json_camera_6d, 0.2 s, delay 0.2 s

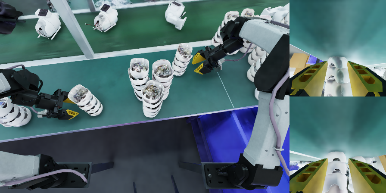R 254 -149 630, -61 37 70, 4 90 -44, 45. L -298 50 548, 60 29 75, -13 -89 44, 45. Camera 549, -1 -43 -90
{"right": {"position": [0.254, -0.149, 0.630], "rotation": [0.792, 0.242, 0.561, 0.036, 0.898, -0.438], "gripper": 0.045}, "left": {"position": [-0.298, 0.050, 0.548], "rotation": [-0.791, 0.361, 0.494, -0.129, -0.888, 0.442], "gripper": 0.045}}

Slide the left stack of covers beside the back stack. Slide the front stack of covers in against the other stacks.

{"right": {"position": [0.260, -0.159, 0.641], "rotation": [0.822, 0.230, 0.520, 0.030, 0.896, -0.442], "gripper": 0.045}, "left": {"position": [-0.309, 0.056, 0.541], "rotation": [-0.792, 0.431, 0.433, -0.234, -0.869, 0.436], "gripper": 0.045}}
